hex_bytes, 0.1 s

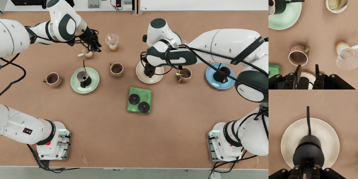R 100 915 517, 0 100 -1, 100 0 1, 17. L -224 830 580, 34 94 0, 0 0 100, 34. Camera 1041, -1 94 35, 100 1 0

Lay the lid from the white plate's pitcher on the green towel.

6F57C879B800800800FFF8008008008008008009F2
